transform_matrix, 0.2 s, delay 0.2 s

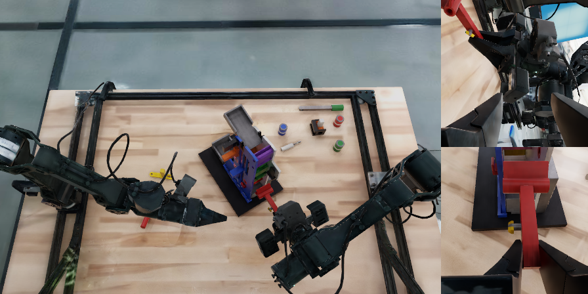R -66 -131 110, 65 34 -67, 47 -88 1, 12. L -99 20 202, -13 -97 -19, -25 -15 96, 39. Camera -310 11 1041, 43 1 -90, 0 -100 -1
right matrix: 0.590 0.473 0.654 -0.066 0.327 -0.881 0.342 -0.131 0.738 0.012 -0.674 0.110; gripper: 0.012
left matrix: 0.960 -0.246 -0.133 -0.099 -0.174 -0.153 -0.973 0.020 0.219 0.957 -0.190 0.202; gripper: 0.039

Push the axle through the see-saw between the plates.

right matrix: 0.590 0.469 0.657 -0.064 0.339 -0.882 0.326 -0.135 0.732 0.030 -0.680 0.108; gripper: 0.000
left matrix: 0.965 -0.225 -0.132 -0.111 -0.188 -0.249 -0.950 0.021 0.181 0.942 -0.283 0.183; gripper: 0.038
